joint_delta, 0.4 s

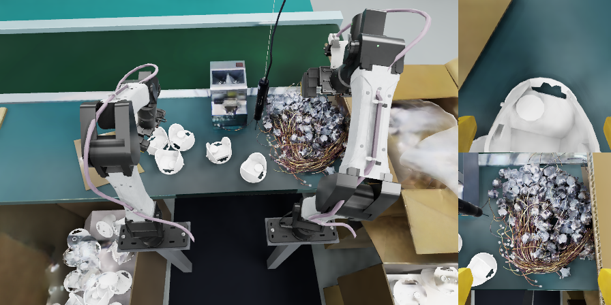R joints -14 77 98 -83 -6 -11, 279 -269 321, 48 0 -88, -2 -100 -1, 94. L joints 0 104 69 -51 -13 -71, 334 260 64, 7 24 -97, 95 -32 -1, 93. Camera -199 -1 865, 49 -1 -87, -4 -100 -1

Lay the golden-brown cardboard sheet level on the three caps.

L652599724347524514501
